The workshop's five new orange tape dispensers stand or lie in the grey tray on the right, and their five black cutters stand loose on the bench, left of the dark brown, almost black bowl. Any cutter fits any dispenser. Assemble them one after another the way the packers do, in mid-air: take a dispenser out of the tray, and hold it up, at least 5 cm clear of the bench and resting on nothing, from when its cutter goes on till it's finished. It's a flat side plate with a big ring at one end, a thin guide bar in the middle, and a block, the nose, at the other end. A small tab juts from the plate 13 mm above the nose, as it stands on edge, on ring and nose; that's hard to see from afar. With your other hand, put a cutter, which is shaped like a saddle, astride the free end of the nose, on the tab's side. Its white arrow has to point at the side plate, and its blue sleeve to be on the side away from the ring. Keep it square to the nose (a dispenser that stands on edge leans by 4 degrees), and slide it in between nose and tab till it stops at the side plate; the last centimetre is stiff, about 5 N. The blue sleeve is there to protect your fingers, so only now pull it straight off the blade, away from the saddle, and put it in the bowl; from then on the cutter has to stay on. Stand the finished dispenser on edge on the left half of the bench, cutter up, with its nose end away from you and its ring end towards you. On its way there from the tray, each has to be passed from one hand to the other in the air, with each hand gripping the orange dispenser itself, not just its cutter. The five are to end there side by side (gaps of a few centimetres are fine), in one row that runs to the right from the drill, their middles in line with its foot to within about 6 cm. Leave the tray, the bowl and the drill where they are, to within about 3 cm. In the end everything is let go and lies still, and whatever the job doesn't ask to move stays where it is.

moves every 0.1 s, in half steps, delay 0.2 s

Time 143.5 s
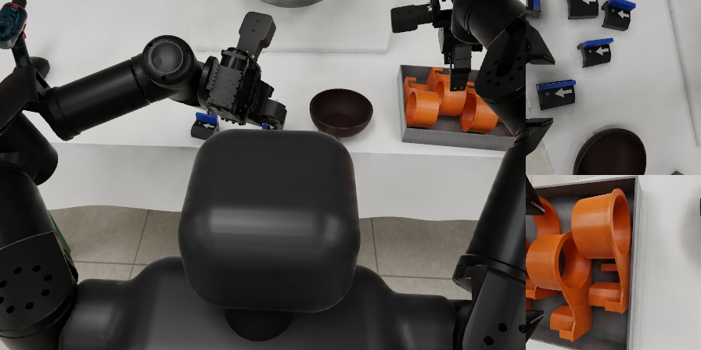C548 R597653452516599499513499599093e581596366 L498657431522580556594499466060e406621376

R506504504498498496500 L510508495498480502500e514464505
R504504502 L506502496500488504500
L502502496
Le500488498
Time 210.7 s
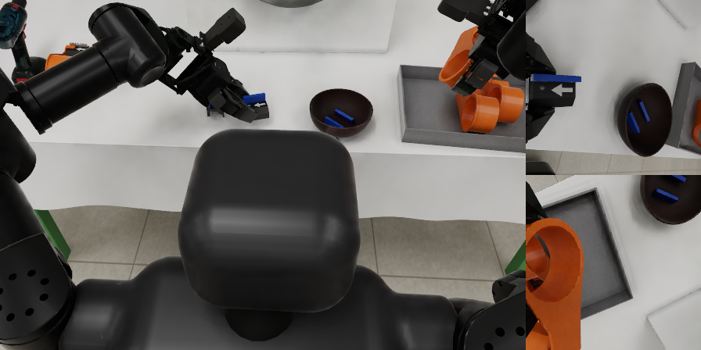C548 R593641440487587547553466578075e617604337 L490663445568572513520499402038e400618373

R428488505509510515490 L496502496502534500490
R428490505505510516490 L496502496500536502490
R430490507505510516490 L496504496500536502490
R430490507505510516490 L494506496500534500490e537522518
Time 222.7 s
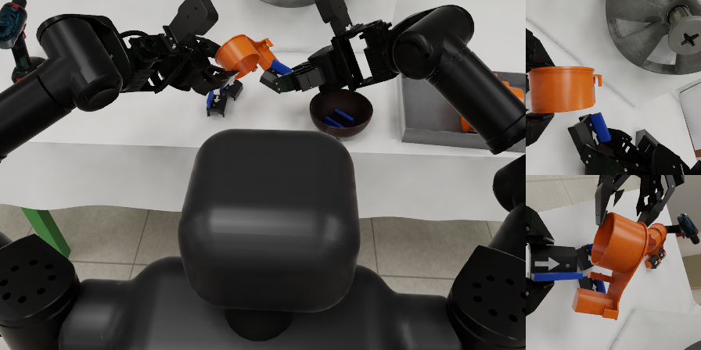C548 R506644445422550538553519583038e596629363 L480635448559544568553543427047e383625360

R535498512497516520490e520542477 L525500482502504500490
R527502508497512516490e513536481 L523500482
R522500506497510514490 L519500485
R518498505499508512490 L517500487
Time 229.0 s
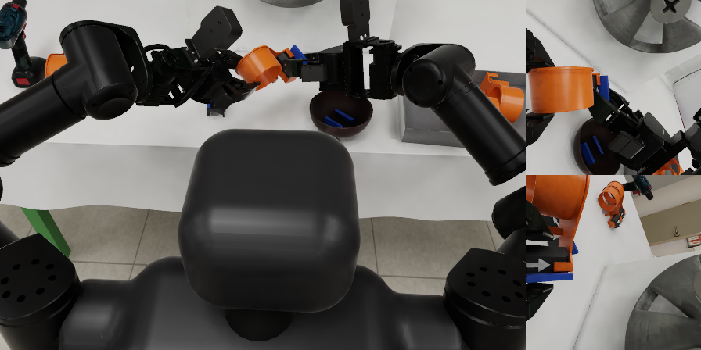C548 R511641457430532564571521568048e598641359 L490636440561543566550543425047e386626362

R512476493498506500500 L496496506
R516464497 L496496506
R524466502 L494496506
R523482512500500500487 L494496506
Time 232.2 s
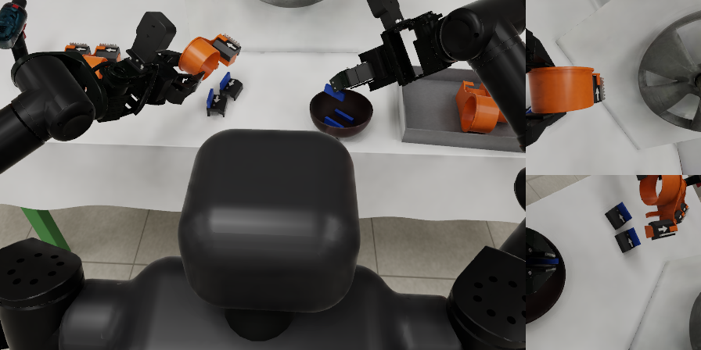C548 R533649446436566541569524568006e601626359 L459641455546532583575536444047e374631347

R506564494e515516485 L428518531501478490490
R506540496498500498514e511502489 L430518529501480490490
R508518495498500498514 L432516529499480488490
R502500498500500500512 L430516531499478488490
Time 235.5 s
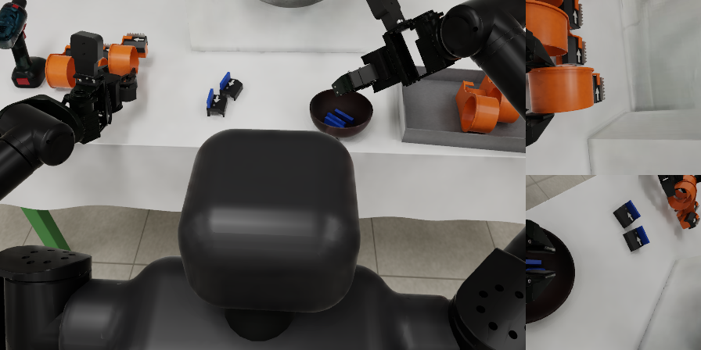C548 R535649445438568538569524568019e603618357 L416657475507522597599510491047e373642342

R544500499499490488540 L500546498
R546504499499492488539 L500540498
R544504497499492488528 L500524500
R544502497499490486515 L500516500
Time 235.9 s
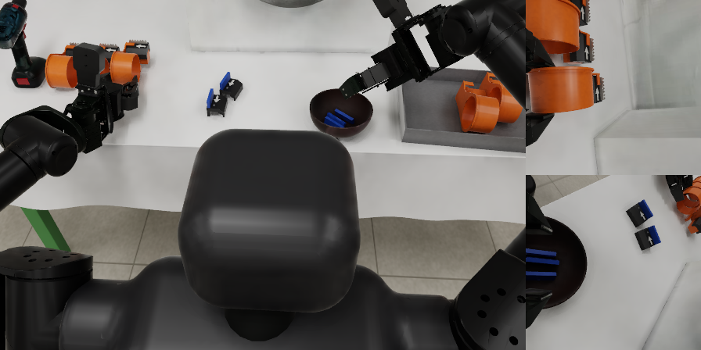C548 R541650444440573533565521573065e604615357 L416663476508520598599510489047e373644341

R542502497499490486505 L500508500
R544502497499490488500 L500504500
R544504497497490488500 L500504500498500498515
R546504497497490486500 L500504498498500500515
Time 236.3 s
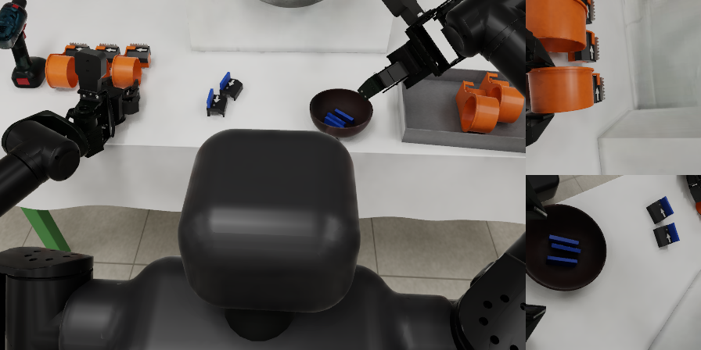C548 R550650443444578528561516577087e605611355 L416665476508520598599510490047e374645341

R544502497499490488500 L500504498498500500513
R546502499499490488500 L500504498500500500505
R548504499497492488500 L498492474
R546504497499492488500 L497482450
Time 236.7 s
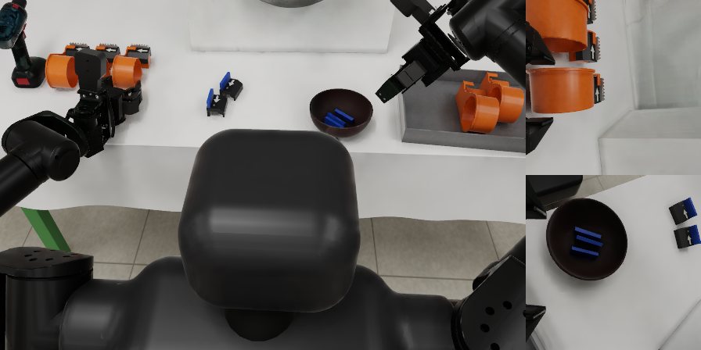C548 R559651442449583522556512582087e605608354 L416665476508520598599510490060e373644341

R544502497499490488500 L504476442496502500500
R544502497497490488500 L514480441494502500500
R546502499497490486500 L537488453488500501500
R546502497499490486500 L556496466482500499500
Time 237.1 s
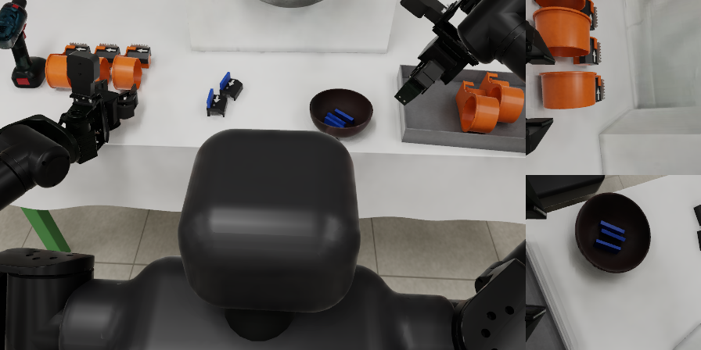C548 R568651441455588518550508586087e606606352 L416662467508521597599509490060e370640336

R542502497499490488500 L571490477482502497500
R544502497499492488500 L569488481484502499500
R546502497499492488500 L569490483484502499500
R546502497497490488500 L569490483482500499500e529522544
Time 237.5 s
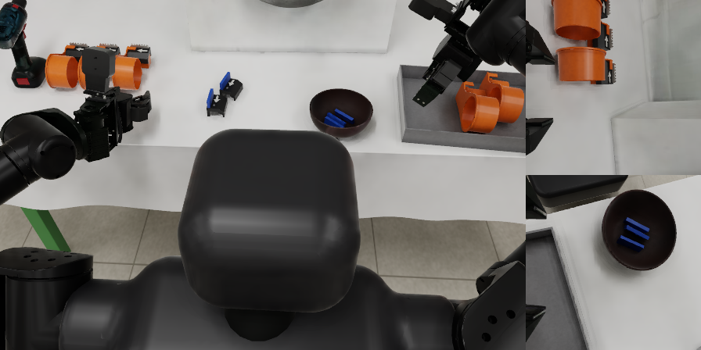C548 R576652441462592513544505590087e607605351 L426662460507534594599508490060e370639337

R548502497497490488500 L569488481482500499500e533524548
R546502497499490488500e504508500 L569488483482502497500
R544500497499490488500e504508498 L565490486482500497500
R544502497497492488500 L565492486484500497500
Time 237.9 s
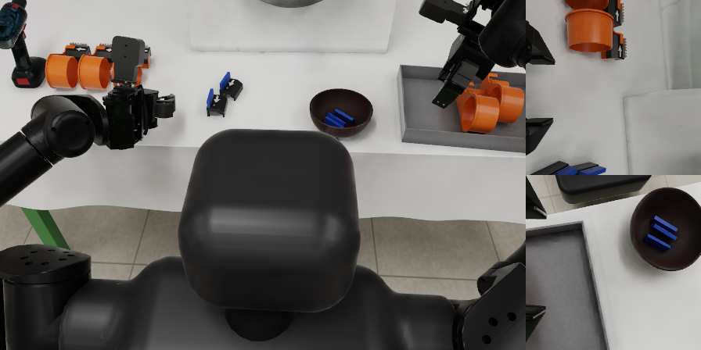C548 R585652440470595509536503593087e607605351 L439662456507547588599506489060e376642347

R544502497497492488500 L567496481482502499500
R544500497499490488500 L565498482480502499500
R544500497499490488500 L557496486484500499500
R546500497497492488500 L549496489488500499500
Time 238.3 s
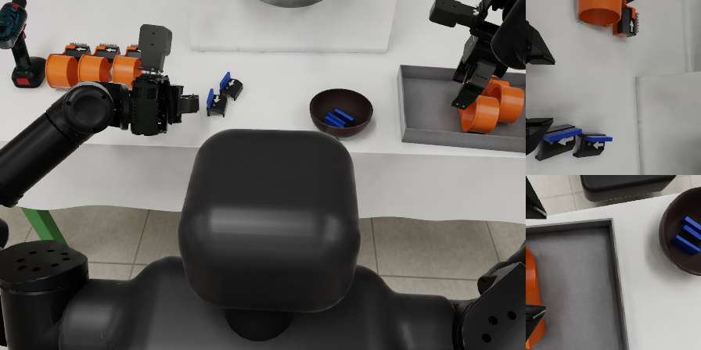C548 R594653439477597506529501596087e608606350 L452661452507558581599503489060e384644356

R542502497497492490500 L539498489488502501500
R534500498499492490500 L533498490490502501500
R526500498499494492500 L526498492492500501500
R524500496500496494500 L524500492494500500500
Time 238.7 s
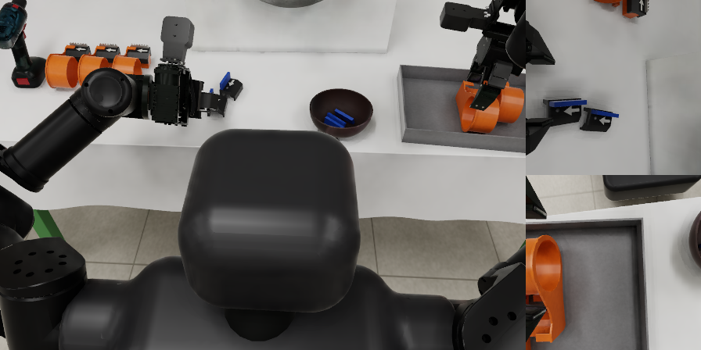C548 R602653438485599503522500597087e608606350 L462660450507566575599501489060e391643363

R522500497500496494500 L518500495494500498500e501474510
R520498499e496486500 L516500495e497468508
R518498499498498496500e494484500 L510498497496500502500
R516498499498498494500 L514502495
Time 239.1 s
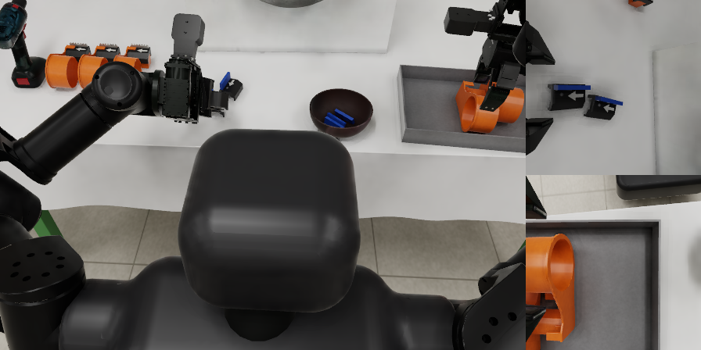C548 R607654438489599503519499598087e608606350 L466660448508569572599500490060e394641366

R508500499 L508500497
R510498499500498496500 L508500495496500500500e496474504
R512498499500496496500 L512500495e498468506
R508498499 L506498498
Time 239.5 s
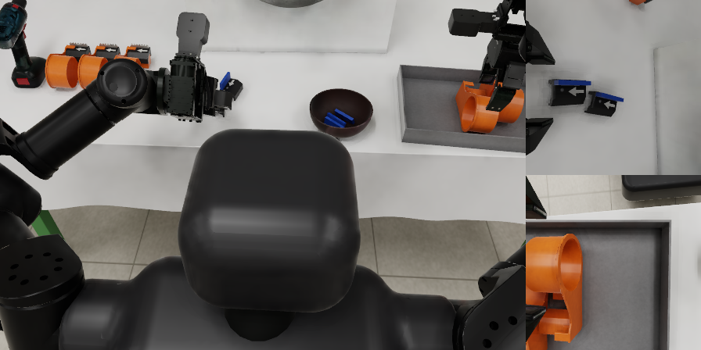C548 R609654438491600502517500599087e608604350 L468660448508571570599500490060e394639367

R504498500
hold
hold
hold
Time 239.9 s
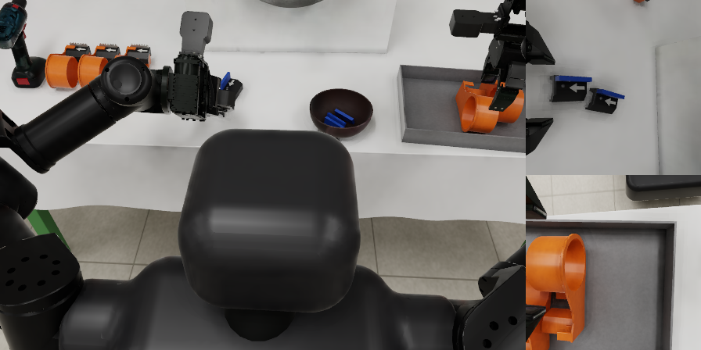C548 R610654437492600501516500599087e608604350 L470660447507571570599500490060e394635368

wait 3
R498524506 L501518518
R499548510 L502536534
R496556504 L501544538
R494550502 L500544534
R494538500 L500532526e511496507
R498530498 L501526518e506494506
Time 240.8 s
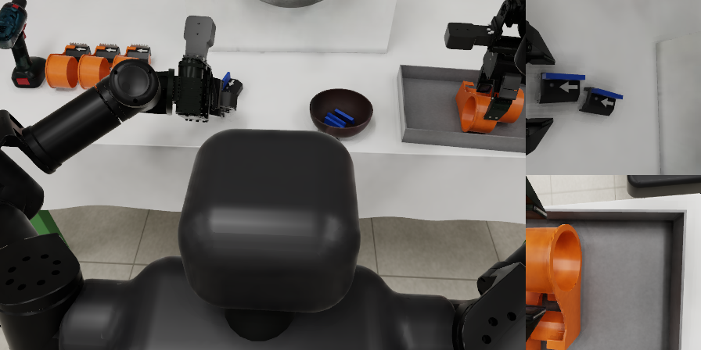C548 R610662439493600502516499599087e608607351 L470666454508571570599500489060e396636369

R500516498500500500460 L499510512498500500460
R500508498500500500460 L498504506498500500460
R500504500500500500460 L498500502500498500460
R500504500500500500460 L502500502500500500464
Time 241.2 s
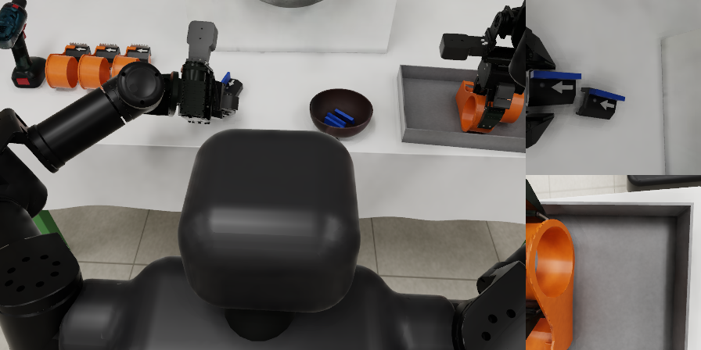C548 R610666439493600501515500599077e608608351 L470670457508572569599500489044e398636370

R500482498500500500460 L504476500500506500464
R500460498500500500460 L506452500500512500464
R500444502 L508458501502524500490
R498444504 L510480499502532500490
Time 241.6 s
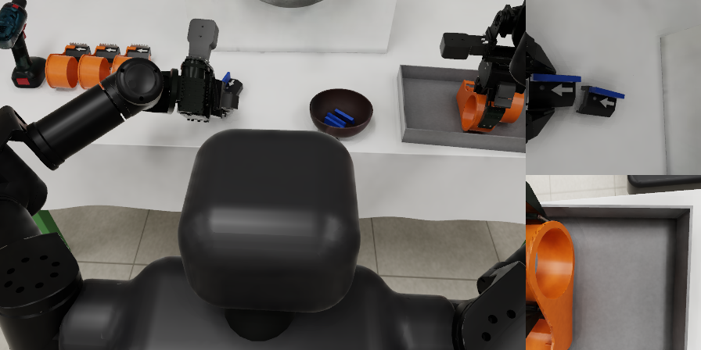C548 R610664438493600501515500599075e608608351 L471668456510573568599500486038e398635370

R494446504 L506496498502534500490
R492446505502502502490 L508496499502536500490
R476454508502506506490 L508494499500534500490
R462462509505510510490 L508492499500534500490
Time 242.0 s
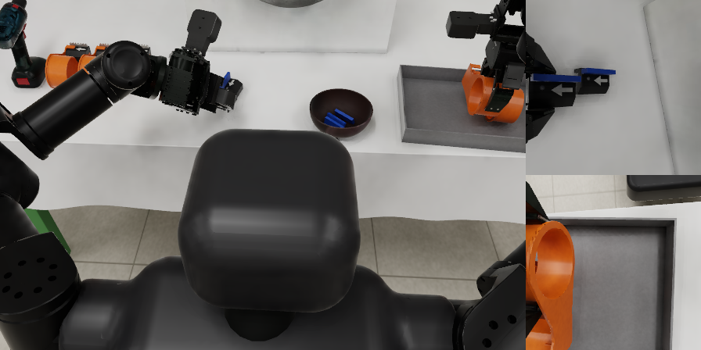C548 R610654438493600501516500599075e606604351 L474665455527572564592500462038e396630370

R450476507503512510490 L508494499502536500490
R446484508503514512490e490478501 L508496497502534500490
R443490510503512512490e488480503 L510496495500534500490
R446492508503514510490 L510498495500536502490
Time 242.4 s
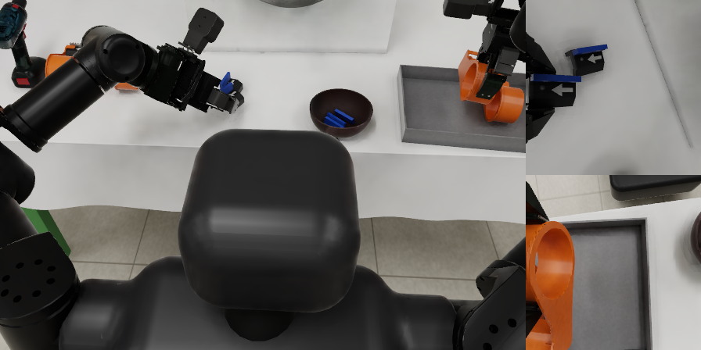C548 R602647440486599504524500597075e605601352 L477664454544572554578500438038e396627370

R444494508503514510490 L510498497500536502490
R442490508503512512490 L512498497500536500490
R442490508503512512490 L512498497502536500490
R442492508503514512490 L510500497502534502490
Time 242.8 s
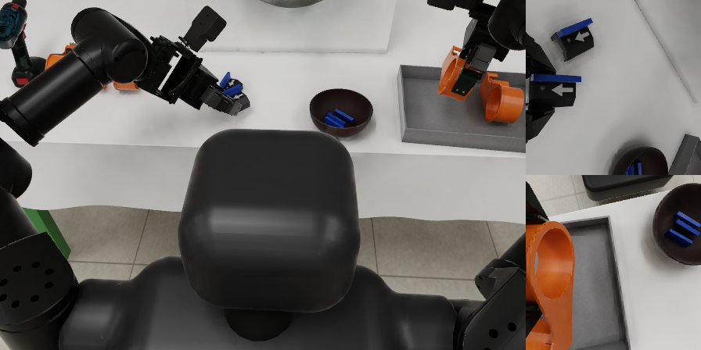C548 R592646441479598507535501594075e603598353 L480664452557572540558499419038e396624370

R442492508503514512490 L512502495500536502490
R442492508503512512490 L512502495500536500490
R442492508503512512490 L510502497500534500490e519504511
R442494508503514512490 L510502499500536502490e523508514
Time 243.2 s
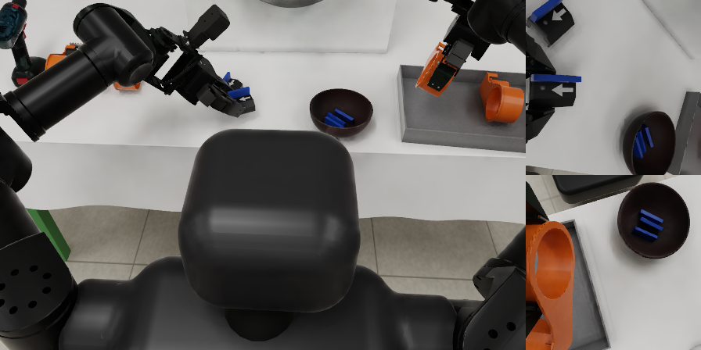C548 R581644443472595512545502589075e601597354 L483663450566572523533500406038e397622371

R442492508503514512490 L516502497500536500490
R442492508503512512490 L512504497500536500490
R442492508503512512490 L510504497500536500490
R442492506503514512490 L510502499500534500490
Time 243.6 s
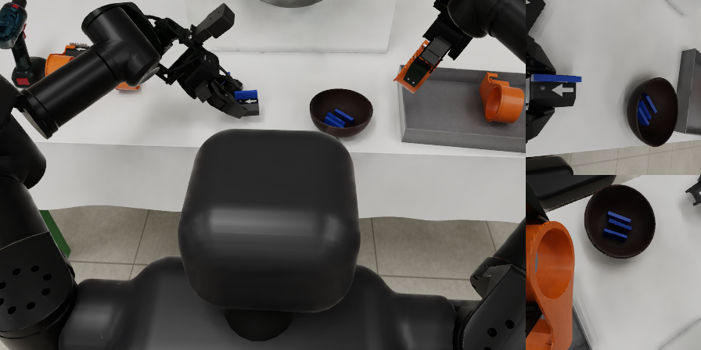C548 R570643445466592517554505584075e598597356 L485663448569572504506500400038e403622374

R440492506503514512490 L510502497500534500490
R440490506501512512490 L510502497502536500490
R442490506501512512490 L508522501500526500490
R444490508503514514490e485520517 L506542504500516500490
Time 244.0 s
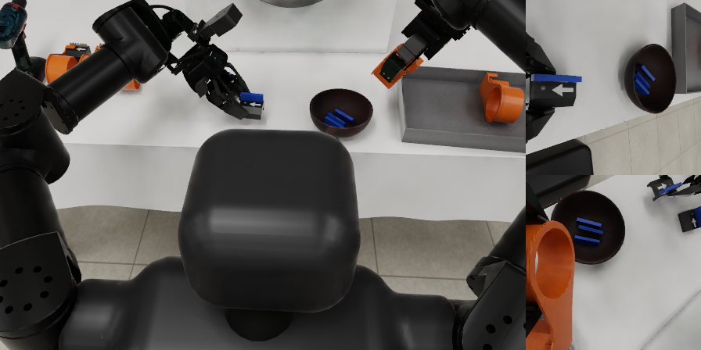C548 R559641446461589523563508577075e595598359 L488663447568572485478500402038e411623378

R444492508503514514490e485522517 L500542500498508502490
R442490506503514514490 L500528500
R442488506503514514490 L500512502500500500514
R442488506503512514490 L500506500500500500514
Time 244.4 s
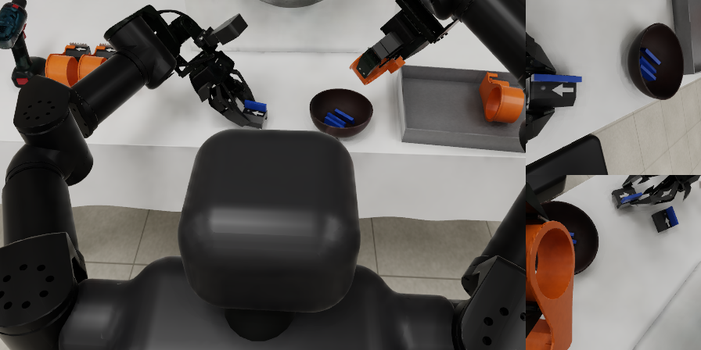C548 R548640448457585529570512570075e592601362 L489669447566572477467500405038e418626380

R442488506501512514490 L498504500500498500512
R442488506501514514490e481510513 L498502500500498500505
R442490506503514514490e485510511 L490476503
R446490506503514514490 L482450507
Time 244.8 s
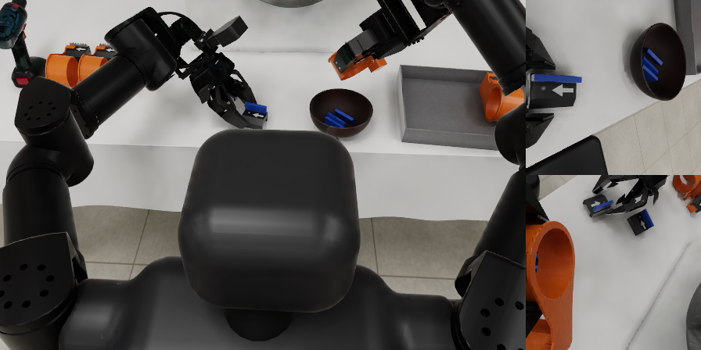C548 R537638450453581535576517563075e588605366 L489670447566572478468500405050e418626380

R444490506501514514490 L479432511
R442490506501512514490 L481430511504498498500
R446490506501512514490 L494434504516490497519
R452492505501512512490e504506500 L508436499526484494519
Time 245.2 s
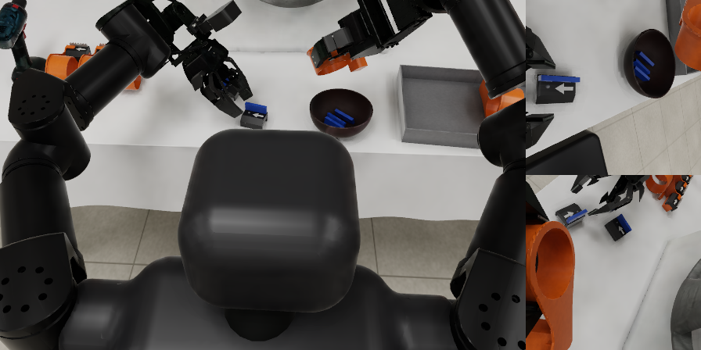C548 R526637452451576542581522554075e585609368 L485660448566572477468500405051e416622379

R460494505501510510490e508498495 L517438487532486494513
R472500502502508504490 L523444484532486494500
R478500501502508504490 L523446482532486494500e446502472
R478498499500506506490 L523446484534484492500e454506473
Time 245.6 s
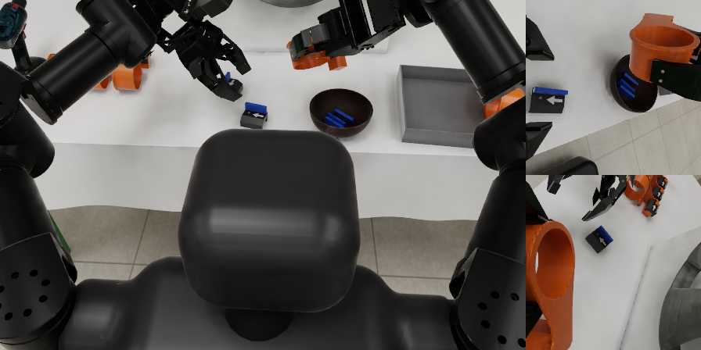C548 R517635453449572547583528548075e584611369 L487648448570572499480519404069e405618375

R484498501500504506490 L525446484534484492500
R486498501500504504490 L523450482530484494500
R492498499 L515468487518492497500
R492496499 L511470489516494497500
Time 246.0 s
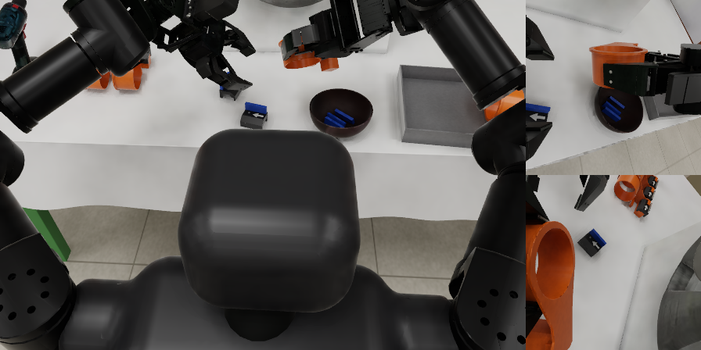C548 R513635454449570550584531544075e584613369 L491638447572565526494542409069e395617370

R490496501500502502490 L512468497520488495500
R488496501 L515466491520490495500
R492500499 L509480491512496497500
R492500497 L506484494510496499500
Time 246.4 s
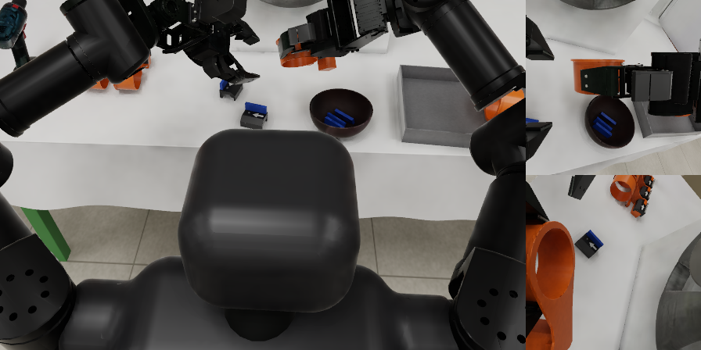C548 R512634454449569551585531542075e584614370 L494631445571558539502554416069e392616367

R494498498500500502490 L504482498510494497500
R492498499 L508480495510496497500
R494498498500502502490 L506484498508496497500
R494498498 L506486498508496499500
